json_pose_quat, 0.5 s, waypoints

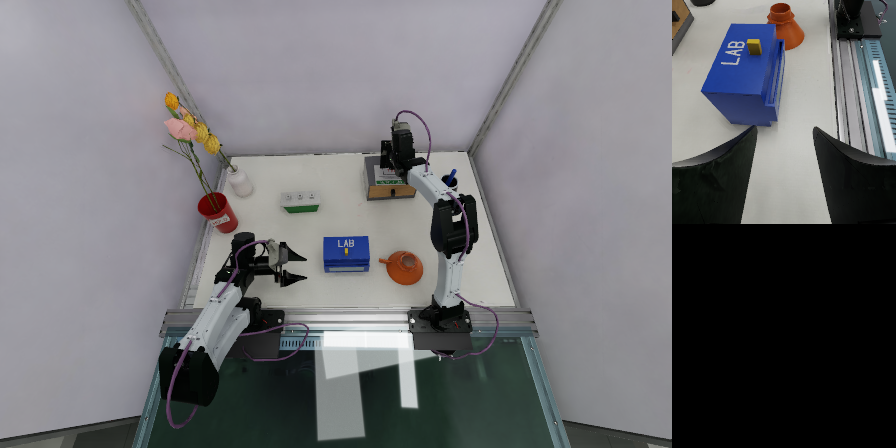R 571 -186 164, 85 2 -52, -2 100 1, 59. L 141 134 139, 12 -97 -20, -99 -12 -2, 59. Camera -170 0 962, 50 3 -87, 0 -100 -3
{"right": {"position": [0.571, -0.186, 0.164], "rotation": [0.488, -0.004, 0.873, 0.010], "gripper": 0.059}, "left": {"position": [0.141, 0.134, 0.139], "rotation": [0.413, 0.578, -0.518, 0.476], "gripper": 0.059}}

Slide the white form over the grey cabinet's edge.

{"right": {"position": [0.570, -0.187, 0.152], "rotation": [0.464, -0.011, 0.886, 0.007], "gripper": 0.060}, "left": {"rotation": [0.413, 0.579, -0.518, 0.476], "gripper": 0.060}}
